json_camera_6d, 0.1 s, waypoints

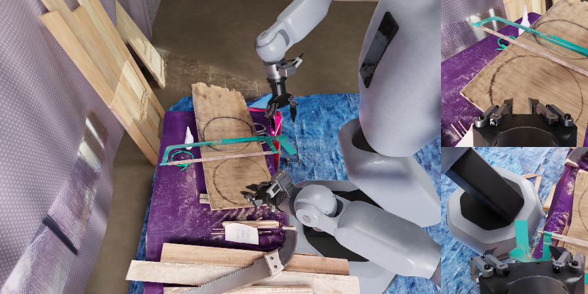R 237 -78 1086, 23 87 44, -86 39 -32, 89. L 80 141 954, -50 -1 87, 73 -54 41, 27. Camera 938, 0 -61 -79
{"right": {"position": [0.237, -0.078, 1.086], "rotation": [0.446, 0.306, -0.841, -0.864, 0.392, -0.316], "gripper": 0.089}, "left": {"position": [0.080, 0.141, 0.954], "rotation": [-0.468, -0.840, -0.274, 0.731, -0.542, 0.415], "gripper": 0.027}}

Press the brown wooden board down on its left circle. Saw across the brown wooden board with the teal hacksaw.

{"right": {"position": [0.228, -0.101, 1.077], "rotation": [0.444, 0.313, -0.840, -0.868, 0.383, -0.317], "gripper": 0.090}, "left": {"position": [0.087, 0.119, 0.915], "rotation": [-0.465, -0.837, -0.288, 0.723, -0.547, 0.422], "gripper": 0.081}}
